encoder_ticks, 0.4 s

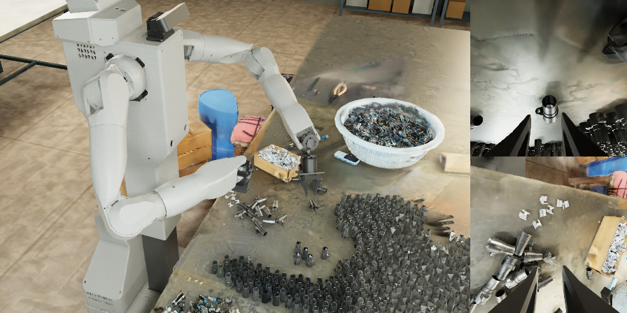R joints -32 -45 58 113 29 42 64, 393 -15 138, -20 54 -82, -6 82 56, 26. L joints 67 44 -98 -82 -126 -36 -22, 635 146 47, 20 -37 -91, 88 48 0, 32. Camera 899 -1446 1310, -29 77 -56, 94 35 0
1679,1531,2714,3335,2374,2528,2772,26,2813,2554,933,1117,612,1644,1798,32

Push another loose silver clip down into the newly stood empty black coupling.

1605,1574,2822,3397,2463,2507,2891,26,2812,2554,933,1117,612,1644,1798,31
